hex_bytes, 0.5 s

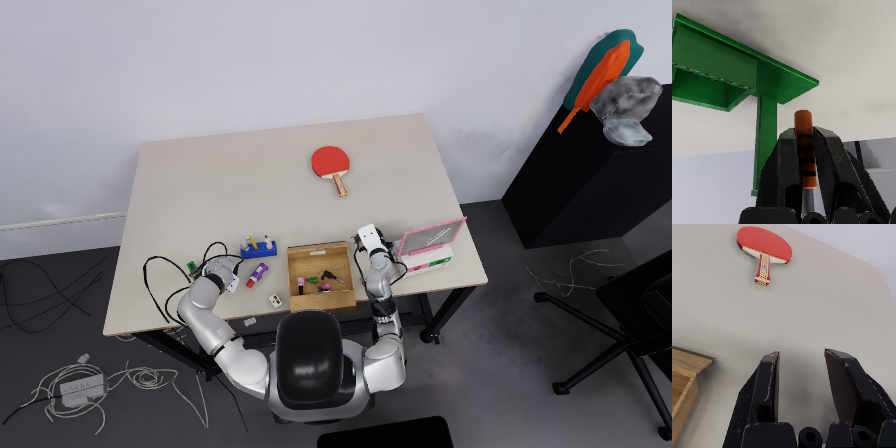R 97 924 556, -11 38 92, 90 -35 25, 30. L -424 998 441, -63 76 17, -26 0 -97, 11. Camera 1051, -1 84 54, 100 1 0

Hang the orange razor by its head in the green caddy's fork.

800800800800800800A4D799799857800800800FFF
